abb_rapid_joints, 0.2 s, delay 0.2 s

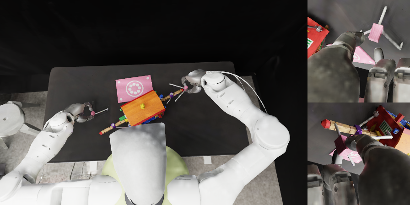R joints 107 -55 -31 88 -85 14 9, 502 -222 179, -7 22 -97, -97 -24 2, 15, tips -38 -81 196, -36 -102 195, -20 -74 103, 1 -77 96, 20 -84 87. L joints 7 -73 62 102 -95 10 -7, 409 310 75, 6 -40 -92, 96 27 -5, 27, tips -45 74 199, -42 110 198, -20 74 102, 0 76 96, 18 82 86. Camera 58 -20 1217, 33 -2 -94, -3 -100 1
T_ROB_R: MoveAbsJ [106.6,-55.3,-30.8,87.7,-85.3,14.4,9.2], vmax, fine, tool0;
T_ROB_R: g_MoveTo 14.7;
T_ROB_R: Set_thumb [-38.5,-81.4,196.1];
T_ROB_R: Set_index [-35.8,-101.9,195.1];
T_ROB_R: Set_middle [-19.8,-74.3,102.7];
T_ROB_R: Set_ring [0.9,-77.1,96.3];
T_ROB_R: Set_little [20.2,-84.1,86.8];
T_ROB_L: MoveAbsJ [7.2,-73.1,61.9,101.9,-95.1,10.0,-7.5], vmax, fine, tool0;
T_ROB_L: g_MoveTo 27.5;
T_ROB_L: Set_thumb [-45.1,74.5,198.8];
T_ROB_L: Set_index [-42.5,109.7,198.5];
T_ROB_L: Set_middle [-19.7,73.8,101.5];
T_ROB_L: Set_ring [0.2,75.7,96.3];
T_ROB_L: Set_little [17.6,81.8,86.1];

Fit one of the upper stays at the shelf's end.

T_ROB_R: MoveAbsJ [106.8,-53.8,-30.1,87.2,-85.6,13.9,12.9], vmax, fine, tool0;
T_ROB_R: g_MoveTo 0.0;
T_ROB_R: Set_middle [-19.7,-74.1,102.8];
T_ROB_L: MoveAbsJ [10.9,-71.8,60.8,100.1,-98.1,15.2,-4.6], vmax, fine, tool0;
T_ROB_L: g_MoveTo 30.4;
T_ROB_L: Set_thumb [-44.8,75.1,198.5];
T_ROB_L: Set_index [-42.2,109.1,198.2];
T_ROB_L: Set_middle [-19.6,73.7,101.6];
